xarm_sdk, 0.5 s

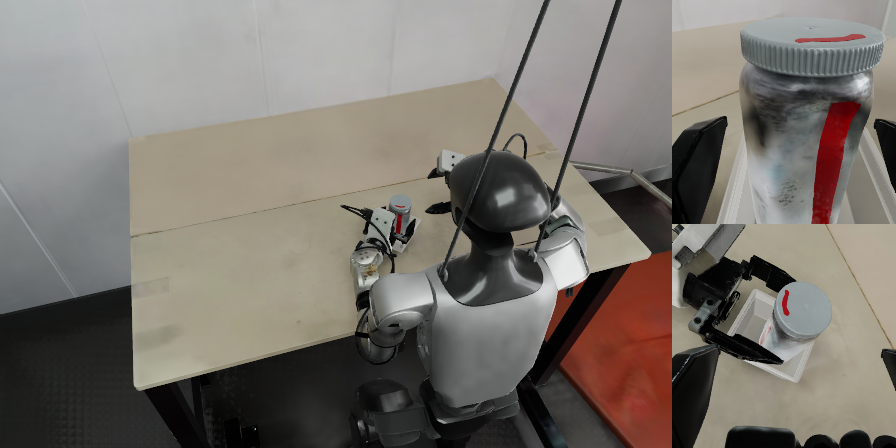R 312 -44 174, 41 65 -64, 91 -35 22, 84. L 353 8 68, 72 -69 -3, -69 -72 1, 74. Camera -409 336 944, 65 -15 -74, -22 -97 0
right.set_servo_cartesian([312.2, -44.0, 173.7, 160.7, -47.4, 83.3])
right.set_gripper_position(834)
left.set_servo_cartesian([353.1, 7.9, 68.0, 152.3, -88.2, -16.0])
left.set_gripper_position(739)

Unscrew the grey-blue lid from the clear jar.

right.set_servo_cartesian([312.1, -43.9, 173.7, 160.8, -47.4, 83.3])
right.set_gripper_position(838)
left.set_servo_cartesian([338.8, 21.2, 74.8, 155.7, -88.4, -19.6])
left.set_gripper_position(744)
